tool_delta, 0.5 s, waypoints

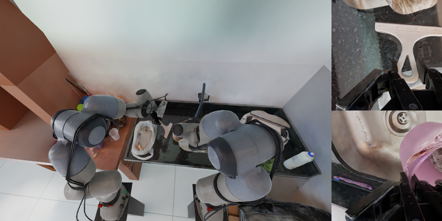R 180 954 550, 39 82 43, -92 36 14, 9. L -76 918 624, 29 96 -2, -24 6 -97, 35. Camera 1058, -2 78 63, 100 3 0

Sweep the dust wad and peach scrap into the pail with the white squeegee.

R463523453502487479491 L447557457495509498465
